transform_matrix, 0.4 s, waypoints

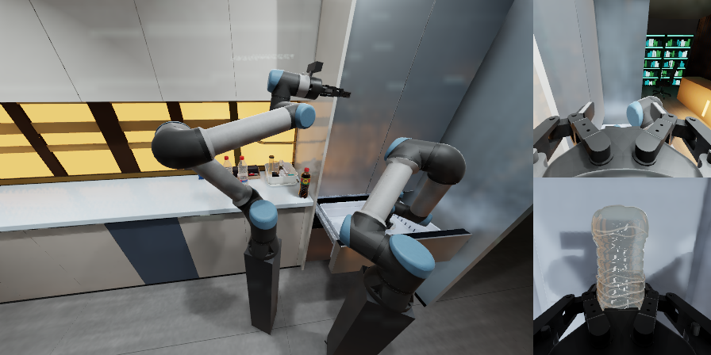R 589 -392 -179, 0 1 -100, -88 -48 0, 57. L 315 34 652, 45 -88 -16, -89 -46 -1, 85. Camera -460 52 666, 81 32 -49, 37 -93 0
right matrix: 0.483 -0.875 -0.001 0.589 -0.875 -0.483 0.006 -0.392 -0.006 -0.003 -1.000 -0.179; gripper: 0.057
left matrix: 0.067 -0.890 0.450 0.315 -0.143 -0.455 -0.879 0.034 0.987 -0.006 -0.158 0.652; gripper: 0.085

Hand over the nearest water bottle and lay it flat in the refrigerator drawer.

right matrix: 0.483 -0.875 0.001 0.589 -0.875 -0.483 0.005 -0.392 -0.004 -0.003 -1.000 -0.184; gripper: 0.017
left matrix: 0.067 -0.890 0.451 0.315 -0.144 -0.455 -0.879 0.034 0.987 -0.006 -0.159 0.652
